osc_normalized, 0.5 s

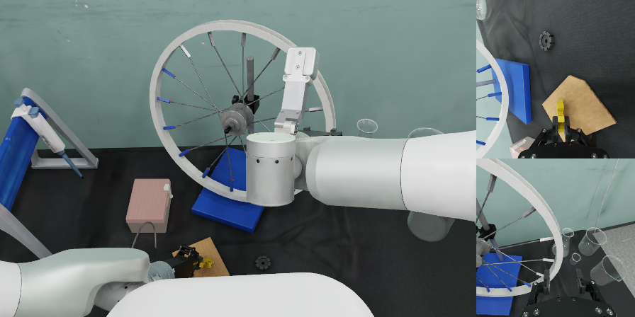R 573 -86 317, 79 -33 -52, -27 -94 19, 39. L 476 141 39, 63 -31 -71, -67 23 -70, 9. Camera -8 4 890, 67 6 -74, 5 -100 -3

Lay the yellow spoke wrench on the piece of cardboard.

[0.000, 0.000, 0.000, 0.000, 0.000, 0.000, -0.14, 0.001, -0.003, 0.001, 0.000, 0.000, 0.000, 0.45]
